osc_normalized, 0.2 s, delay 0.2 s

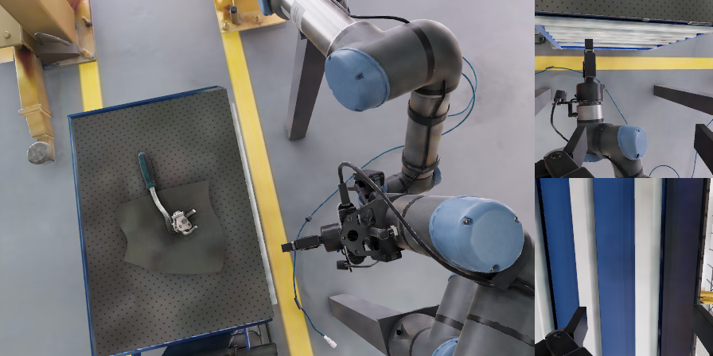R 259 179 -62, 98 0 -20, 20 0 98, 87. L 132 157 327, 13 -24 -96, 1 -97 25, 88. Camera 314 215 995, -5 -23 -97, -98 21 0

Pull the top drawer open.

[0.054, -0.004, 0.003, 0.000, 0.000, 0.000, -0.05, 0.000, 0.000, 0.000, 0.000, 0.000, 0.000, -1.00]
